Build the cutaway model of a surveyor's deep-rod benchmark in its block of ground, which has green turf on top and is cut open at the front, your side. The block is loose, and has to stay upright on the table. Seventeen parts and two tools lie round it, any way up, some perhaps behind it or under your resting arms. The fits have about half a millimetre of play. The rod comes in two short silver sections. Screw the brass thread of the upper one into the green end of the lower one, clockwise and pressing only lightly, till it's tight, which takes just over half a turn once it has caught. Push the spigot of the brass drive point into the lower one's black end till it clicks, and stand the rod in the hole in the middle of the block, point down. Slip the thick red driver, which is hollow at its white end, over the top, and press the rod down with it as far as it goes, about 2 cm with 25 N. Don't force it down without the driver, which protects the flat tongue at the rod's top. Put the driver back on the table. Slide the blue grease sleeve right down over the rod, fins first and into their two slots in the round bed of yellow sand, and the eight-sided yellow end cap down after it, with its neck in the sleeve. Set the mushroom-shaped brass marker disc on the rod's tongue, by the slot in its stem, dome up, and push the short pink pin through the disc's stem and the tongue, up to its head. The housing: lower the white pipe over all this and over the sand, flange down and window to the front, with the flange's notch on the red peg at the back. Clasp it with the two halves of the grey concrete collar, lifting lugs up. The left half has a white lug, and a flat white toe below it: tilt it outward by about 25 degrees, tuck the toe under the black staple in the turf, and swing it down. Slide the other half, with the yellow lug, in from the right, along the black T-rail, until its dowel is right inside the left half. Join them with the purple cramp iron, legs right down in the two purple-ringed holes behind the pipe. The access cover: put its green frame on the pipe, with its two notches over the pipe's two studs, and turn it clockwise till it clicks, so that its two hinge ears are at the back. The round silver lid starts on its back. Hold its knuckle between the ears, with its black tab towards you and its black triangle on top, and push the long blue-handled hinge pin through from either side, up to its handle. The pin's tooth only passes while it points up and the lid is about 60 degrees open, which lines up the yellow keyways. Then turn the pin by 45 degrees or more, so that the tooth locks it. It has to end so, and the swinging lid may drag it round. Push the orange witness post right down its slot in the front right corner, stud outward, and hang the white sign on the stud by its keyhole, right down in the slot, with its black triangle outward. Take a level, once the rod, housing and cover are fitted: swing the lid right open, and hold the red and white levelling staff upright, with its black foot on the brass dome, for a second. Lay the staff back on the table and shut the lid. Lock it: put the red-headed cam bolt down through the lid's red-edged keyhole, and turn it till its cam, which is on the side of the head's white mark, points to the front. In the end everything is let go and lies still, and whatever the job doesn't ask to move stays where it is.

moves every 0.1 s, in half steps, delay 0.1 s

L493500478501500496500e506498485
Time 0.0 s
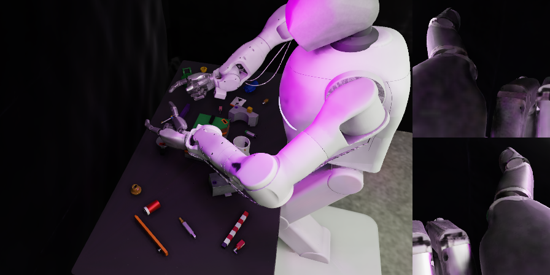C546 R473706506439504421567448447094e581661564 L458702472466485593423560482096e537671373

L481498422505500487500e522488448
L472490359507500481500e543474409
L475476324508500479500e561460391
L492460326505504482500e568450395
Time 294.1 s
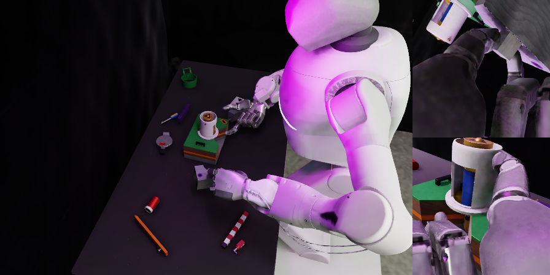C546 R519717479421471447490419558081e634694542 L505717416478569569403490479017e583649332

L394392464505498521490e500500500
L404384461507500522490e502500501
L419382460509500521490e502500501
L437392463508500518490e503498499
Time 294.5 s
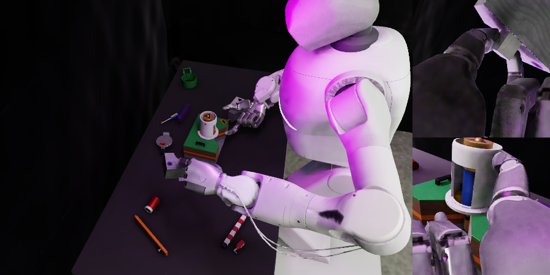C546 R519717479421471447490419558081e634694542 L483694408467561572406476478017e583649332

L458416471505500515490e503498499
L479448483503500508490e502500501
L493480495e500500500
hold
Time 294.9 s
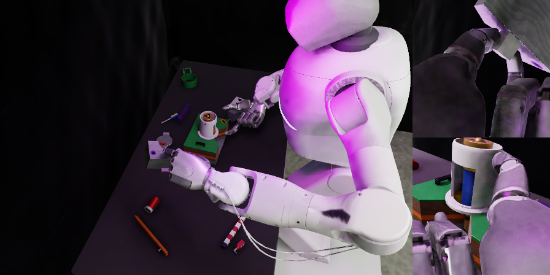C546 R519717479421471447490419558081e634694542 L476679403462555574408468477017e583649332

hold
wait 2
L500502500e498498499
L498504499498502499490e496492500
L498506499494504500490e492486499
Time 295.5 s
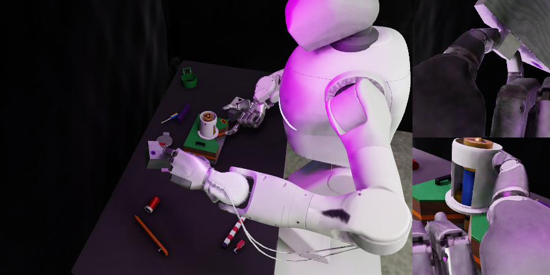C546 R519717479421471447490419558081e634694542 L476679403463556574408469477017e583648332

L499508502490508498490e485480499
L499512504488510498490e481476499
L498516510489512496490e474474501
L499518519490516494490e466474504
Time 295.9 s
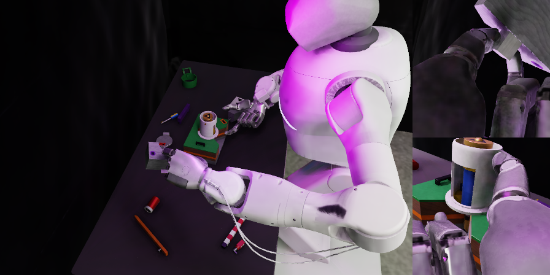C546 R519717479421471447490419558081e634694542 L475681403468561572406469485017e580644332

L500520528490518494490e461476507
L502524539490520494490e455482511
L506530552492524493490e449490515
L509532561497524490490e446498518
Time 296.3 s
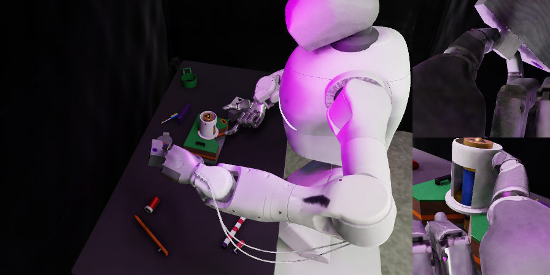C546 R519717479421471447490419558081e634694542 L475685410481568571404472500017e571640333

L512534569502524490490e445510522
L518536575504526489490e448522525
L525538580509526486490e451534526
L531538582515524484490e457544529
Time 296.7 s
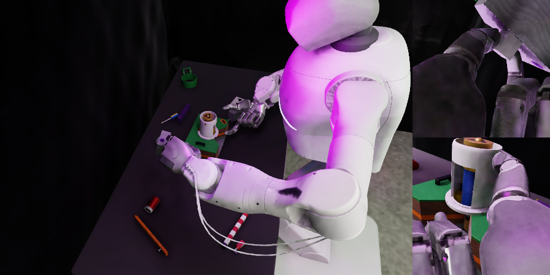C546 R519717479421471447490419558081e634694542 L478692425499567574404479518017e560643338

L533538581517520483490e465552530
L535536576520518482490e473558531
L536534567522514481490e482562530
L534530558524510481490e494564528
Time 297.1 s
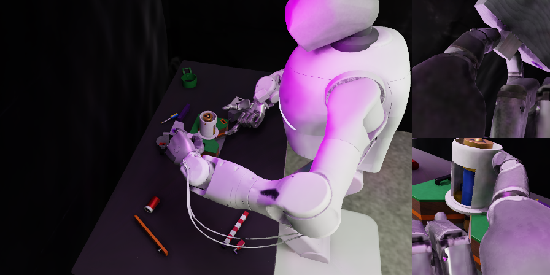C546 R519717479421471447490419558081e634694542 L486700443520553582405489530017e553655345

L531526548524506483490e503564525
L528524539522504483490e510562523
L525522529522502483490e516556521
L520520520521498484490e519550518
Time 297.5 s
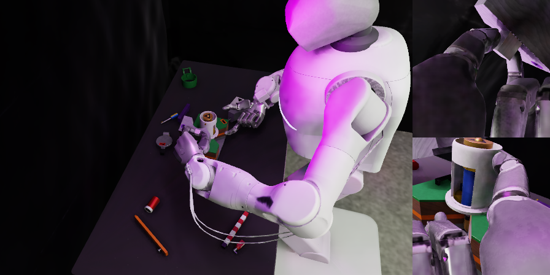C546 R519717479421471447490419558081e634694542 L491705450528538588405494532017e554666349

L517518513518498487490e520542514
L512516507512498490490e519532512
L509512504510498491490e514522508
L506506502506498496490e509514504
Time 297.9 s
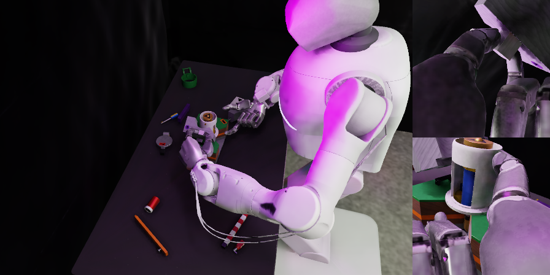C546 R519717479421471447490419558081e634694542 L494708453529526592405499530017e557674352

Le504506501
hold
hold
hold
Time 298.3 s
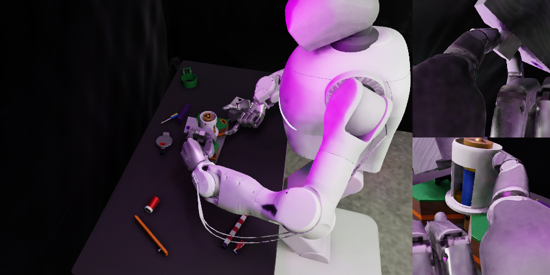C546 R519717479421471447490419558081e634694542 L494709453529524593404500529017e558676353

hold
L503508510
L506514519503500499490
L506512519
L503512508
L502516501503498499490
